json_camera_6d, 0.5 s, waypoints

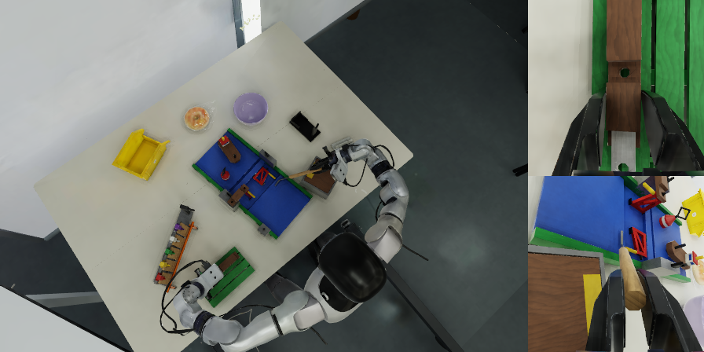R 171 -21 1168, -82 39 41, -56 -66 -50, 12. L -165 328 1135, 36 -13 93, 65 75 -15, 26. Camera 1215, 0 -30 -95
{"right": {"position": [0.171, -0.021, 1.168], "rotation": [-0.074, 0.640, -0.765, -0.563, -0.660, -0.497], "gripper": 0.012}, "left": {"position": [-0.165, 0.328, 1.135], "rotation": [0.673, -0.651, -0.350, 0.647, 0.748, -0.146], "gripper": 0.026}}

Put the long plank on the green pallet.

{"right": {"position": [0.171, -0.021, 1.168], "rotation": [-0.077, 0.640, -0.765, -0.564, -0.661, -0.495], "gripper": 0.000}, "left": {"position": [-0.165, 0.330, 1.141], "rotation": [0.680, -0.647, -0.345, 0.641, 0.753, -0.149], "gripper": 0.038}}
